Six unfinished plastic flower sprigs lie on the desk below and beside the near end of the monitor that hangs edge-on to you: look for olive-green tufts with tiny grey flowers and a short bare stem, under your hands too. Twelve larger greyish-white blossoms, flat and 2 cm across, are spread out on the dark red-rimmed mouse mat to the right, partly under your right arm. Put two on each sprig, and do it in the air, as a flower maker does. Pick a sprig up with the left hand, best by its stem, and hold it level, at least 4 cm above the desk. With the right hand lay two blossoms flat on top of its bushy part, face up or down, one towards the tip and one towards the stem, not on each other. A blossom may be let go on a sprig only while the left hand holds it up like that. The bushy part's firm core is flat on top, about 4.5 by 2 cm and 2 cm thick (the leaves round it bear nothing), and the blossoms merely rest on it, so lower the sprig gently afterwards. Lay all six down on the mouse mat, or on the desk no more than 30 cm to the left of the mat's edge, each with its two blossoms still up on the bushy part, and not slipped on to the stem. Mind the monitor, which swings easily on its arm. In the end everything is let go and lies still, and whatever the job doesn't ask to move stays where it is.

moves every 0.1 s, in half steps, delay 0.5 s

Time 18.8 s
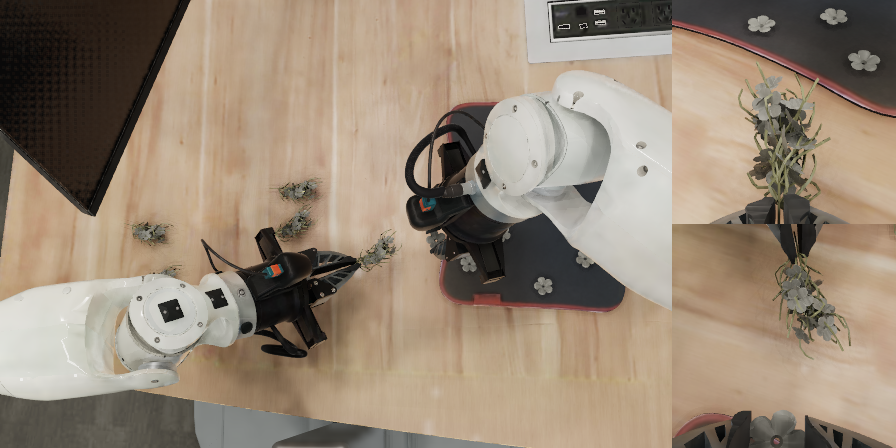C573 R498686291459591489473500596019e569601239 L473700287568564535545500411003e353643252

L508490501
L509490503
L510488500
L510490500
L510490500
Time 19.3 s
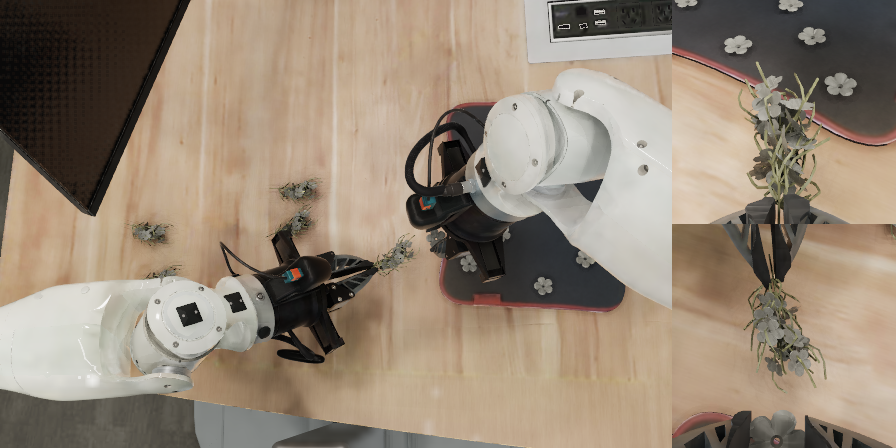C573 R498685291460591489473500596019e569601239 L478697285569565534544500410003e357646254

L510490500
L506492501
L504494499
L500496502
L500498502
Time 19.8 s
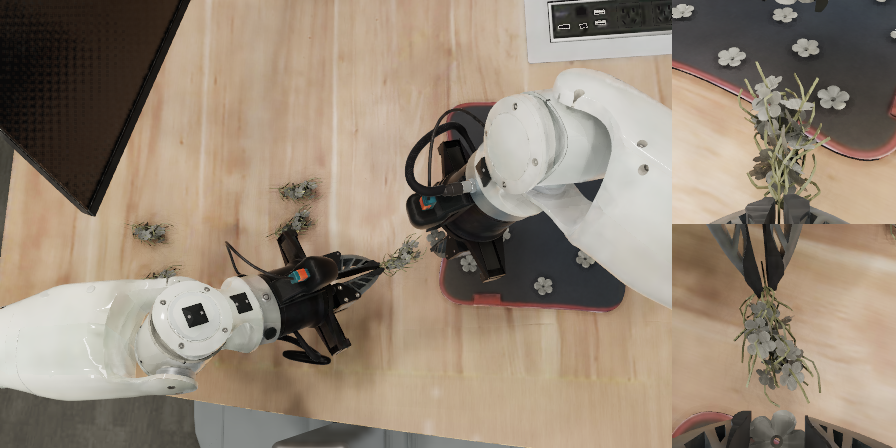C573 R498685291460591489473500596019e569601239 L480696285569565534544500410003e359647255

R487504496 L500498502
R476508492
R465516484
R462522480
R475522484
R490518490
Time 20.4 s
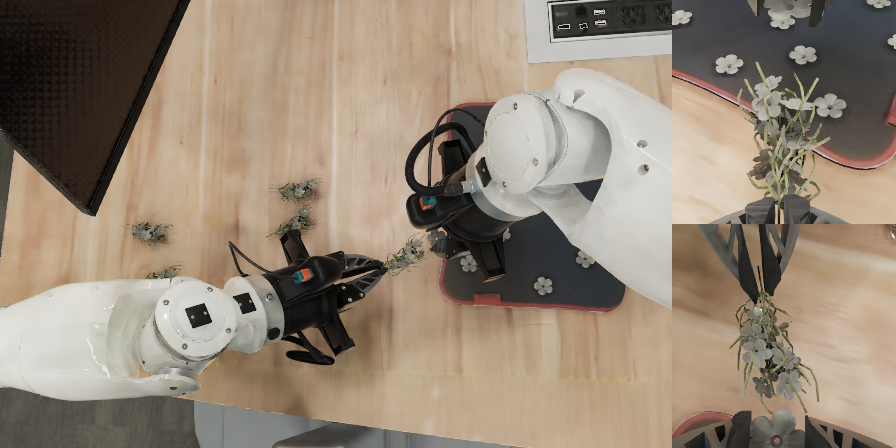C573 R498685292460591489473500596019e569601239 L481695285569564534544501410003e360648255

R499512494
R499506496
R500502498498500500515
R500502498498500500515
R500502498498500500513
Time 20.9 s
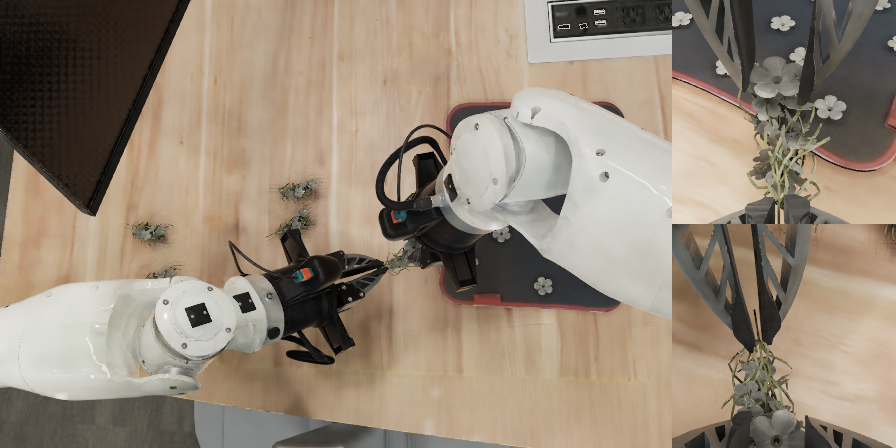C573 R492689290460591489473499596019e568602243 L481695285569564534544500410003e360648255

R497502496
hold
hold
hold
hold
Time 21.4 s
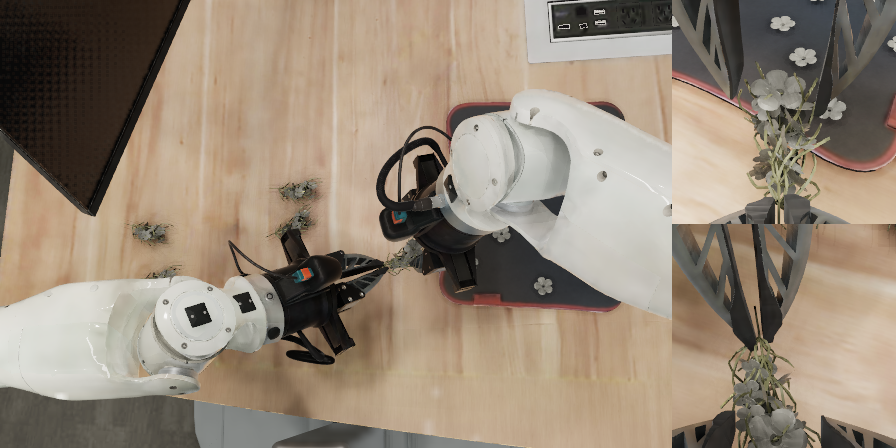C573 R492690290460591489473500596032e568602243 L481695285569564534544500410003e360648255

hold
R500488500
R502478500
R521492502
R539512501
R549530500
R549538500
R551540499
R547536500
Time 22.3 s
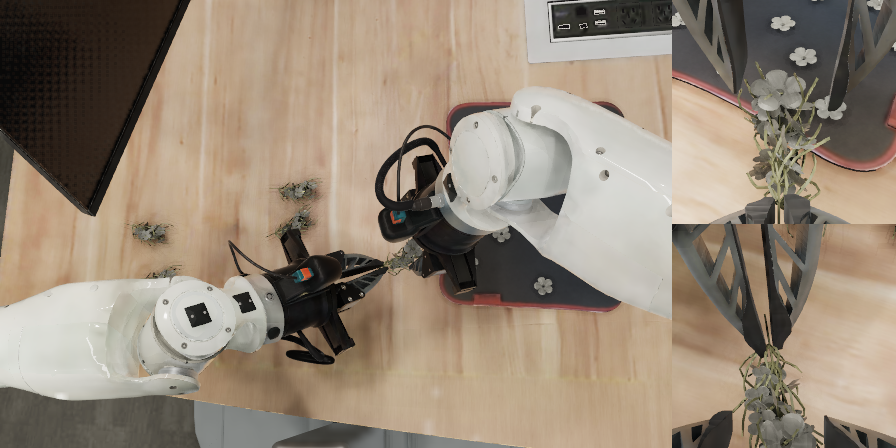C573 R492688289459591488472501596033e568602243 L481695285569564534544500410003e360648255

R530526499
R524520500
R524518500
R524518500
R520516501
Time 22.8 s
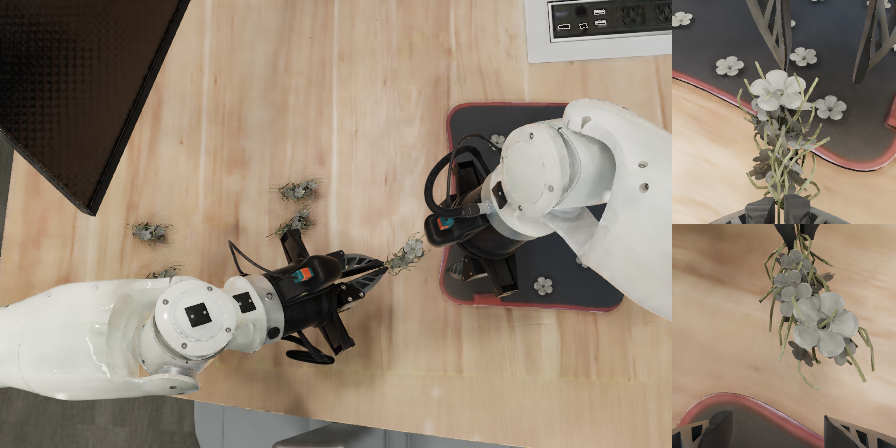C573 R503696289459591488472500596033e569603238 L481695285569564534544500410003e360648255

R516512501
R512508500
R510508500
R512508500
R514510500
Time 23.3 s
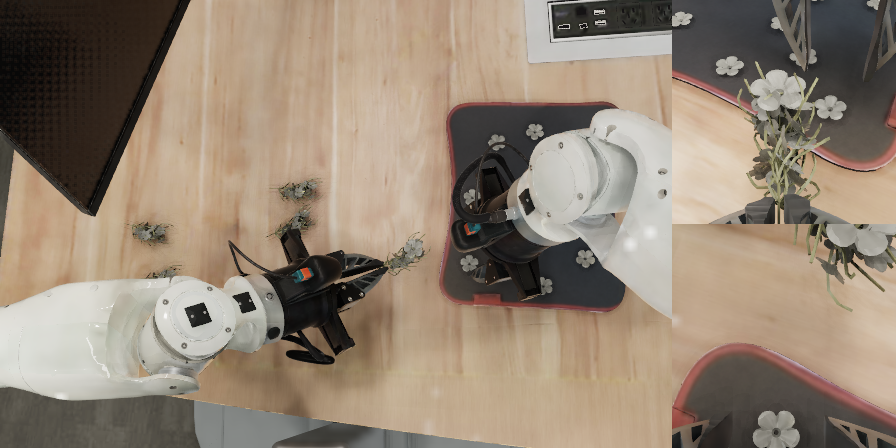C573 R509700288459591488473501596033e570603236 L481695285569564534544500410003e360648255

R512508500
R508506501
R504502501
hold
hold
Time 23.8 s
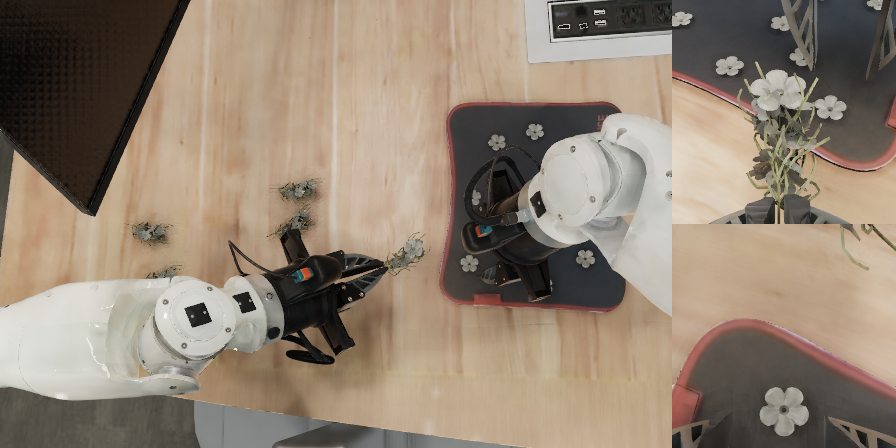C573 R512703288459591488473501596033e570604236 L481695285569564534544500410003e360648255

hold
R496508501
R492514499
R486524498
R482530499
R485524496
R491514497
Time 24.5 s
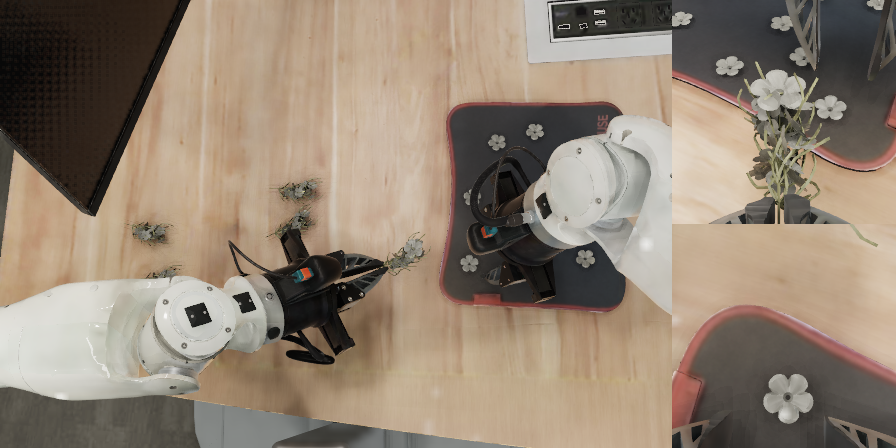C573 R513704288459591488473500596033e570604236 L481695285569564534544500410003e360648255

R494510501
R496508501
R498504498500502500466
R498502498500502500466
R500500500500500500480
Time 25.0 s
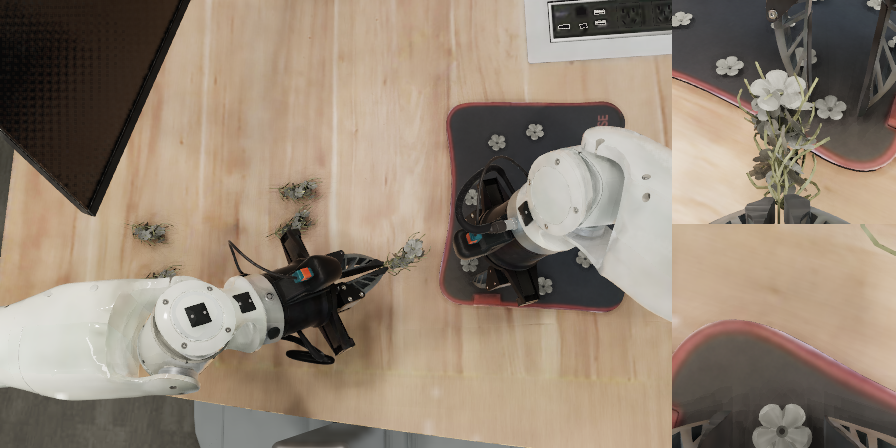C573 R509709288459591488473500596033e569605240 L481695285569564534544500410003e360648255

R500500500500500500483
R500500498500500500483
R500500498500500500483
R500486500
R500472500
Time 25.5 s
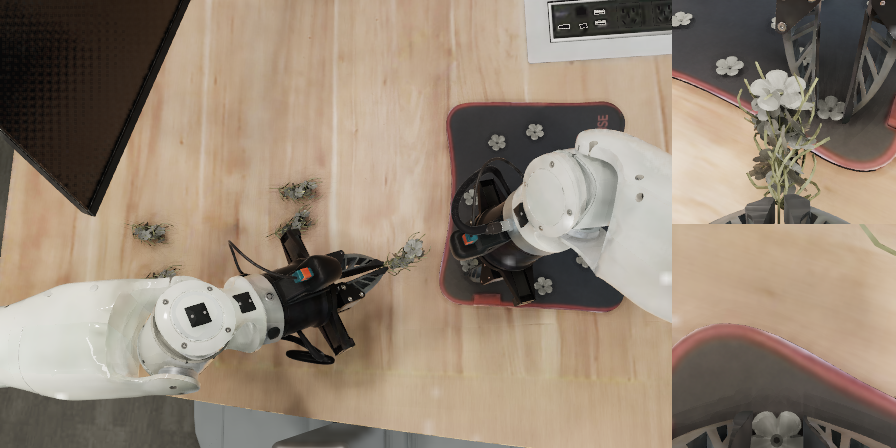C573 R508710288459591489473500596018e568605241 L481695285569564534544500410003e360648255

R489438508
R477412510
R459402519
R449406519502502502490
R460432515
R473456511
R489480504
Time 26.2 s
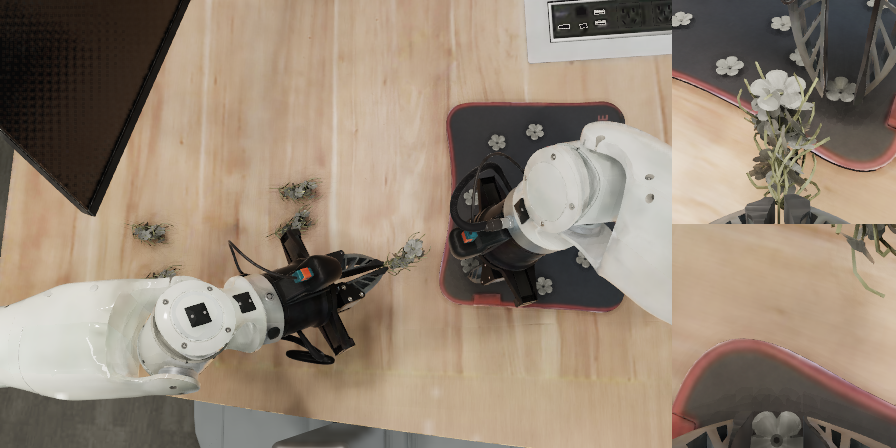C573 R508702287460591488473501596018e569604238 L481695285569564534544500410003e360648255

R494490503
R498496500
hold
hold
hold
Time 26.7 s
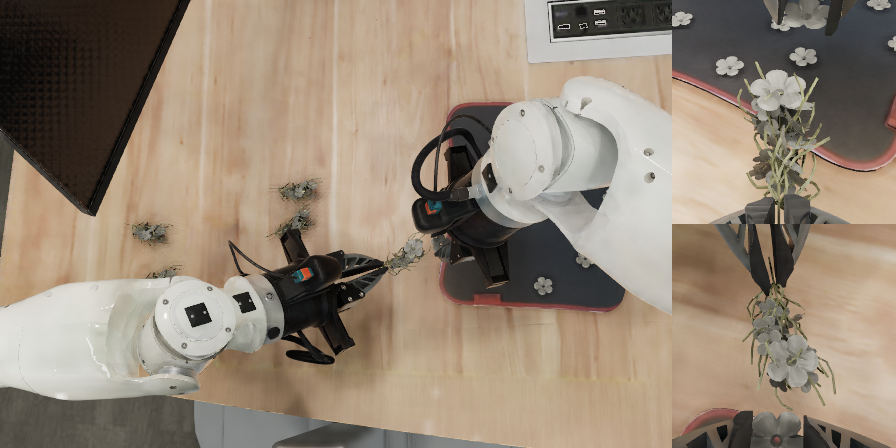C573 R499686290459591489475501597018e569602237 L481695285569564534544500410003e360648255

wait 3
R487502498
R477504494
R459506487
R448510481500498500490
R450514480
R458518483
R478520490
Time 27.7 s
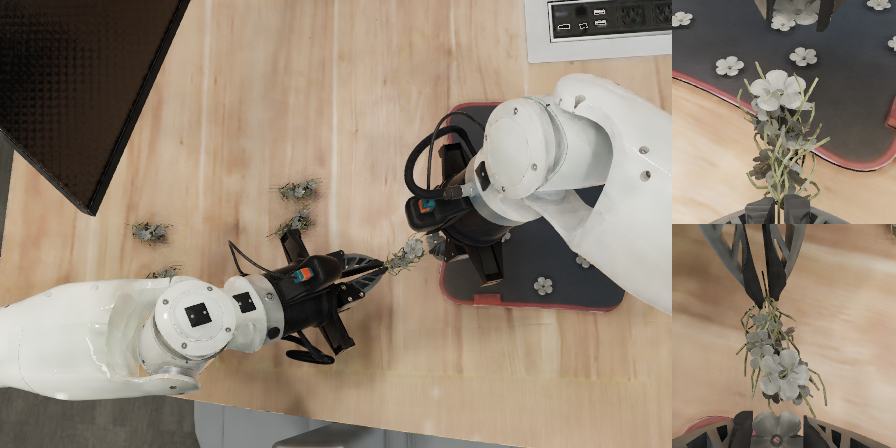C573 R497685290459591489475500597018e569602239 L481695285569564534544500410003e360648255

R493518493
R501512496
R502506498
R502504500500498500516
R500504500500498500516
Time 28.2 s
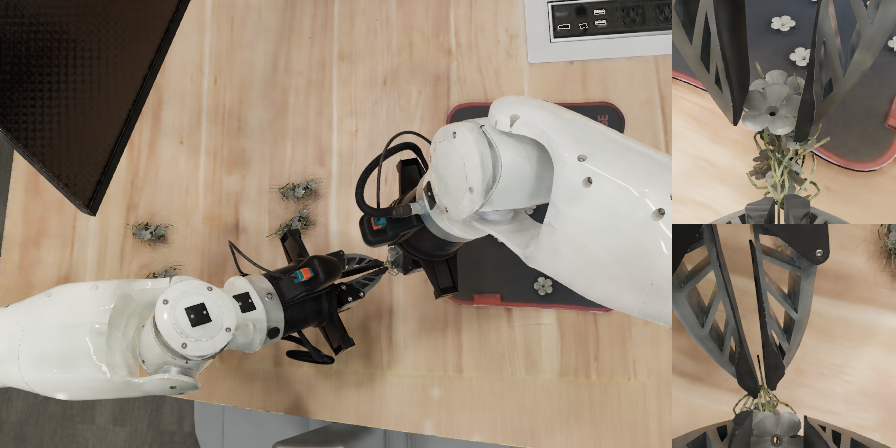C573 R487688288459591490474499597018e567602244 L481695285569564534544500410003e360648255

R502504500500500500513
hold
hold
hold
hold
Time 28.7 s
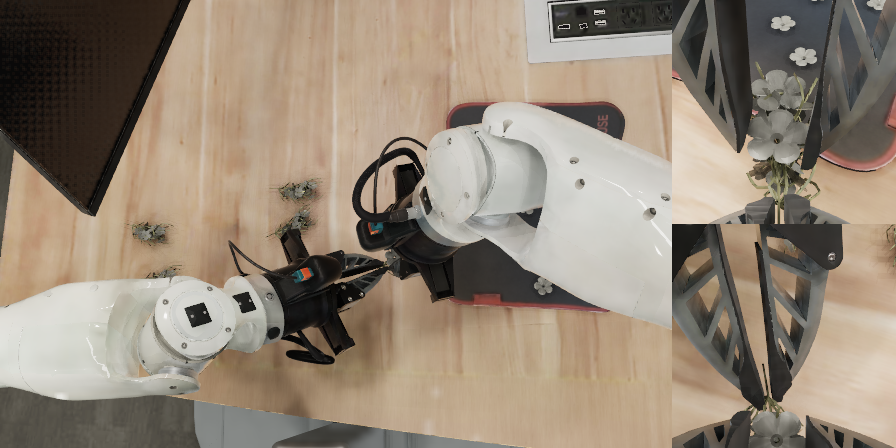C573 R486689287459591489473500596025e567602245 L481695285569564534544500410003e360648255

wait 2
R500488500
R500476500
R522474508
R544478517
R559488522 L500508500
R559494524 L500516500
R548496518 L500534498
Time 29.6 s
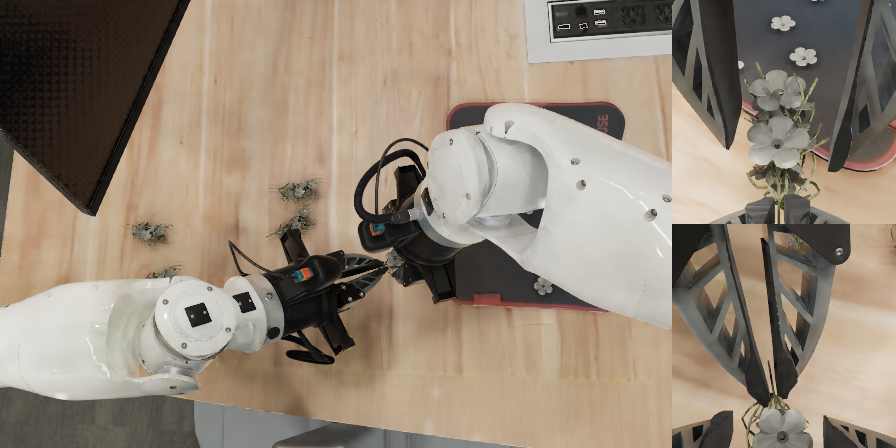C573 R487689287459591489473500596033e567602244 L481695285569564534544500410003e360648255

R533496515 L501544496
R516496509 L501536496
R507498505 L501528496
L501526496
L501526496
